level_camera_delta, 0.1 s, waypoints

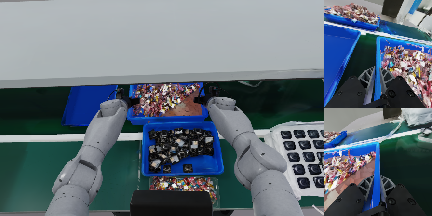R 174 891 720, -16 62 77, 98 21 3, 8. L -185 886 711, 10 62 78, 98 -19 3, 9. Camera 939, -2 80 60, 100 3 0

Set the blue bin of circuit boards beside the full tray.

R500496500500501501492 L502494500500501499491
